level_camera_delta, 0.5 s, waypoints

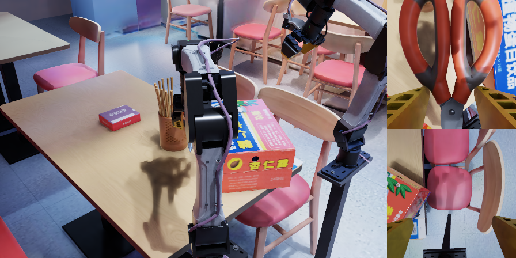R 347 435 1232, -29 90 33, 75 0 66, 94. L -2 530 909, 2 97 25, 100 0 -5, 52. Camera 729, 0 51 86, 100 0 0

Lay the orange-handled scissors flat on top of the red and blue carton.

R500500500 L624497598498499500458
